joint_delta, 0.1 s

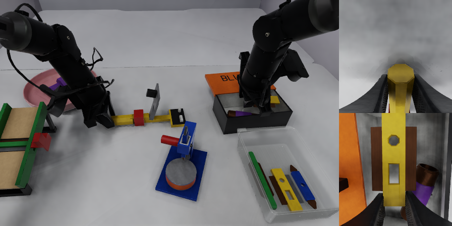R joints 16 116 -75 -18 37 113, 437 -230 68, 33 -7 -94, -94 -8 -33, 22. L joints -13 133 -93 -23 50 -96, 428 117 19, 3 -31 -95, 100 6 1, 25. Camera -2 -16 427, 74 -4 -67, -5 -100 0

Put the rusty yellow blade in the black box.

R496500507498489507478 L500500500500500500475
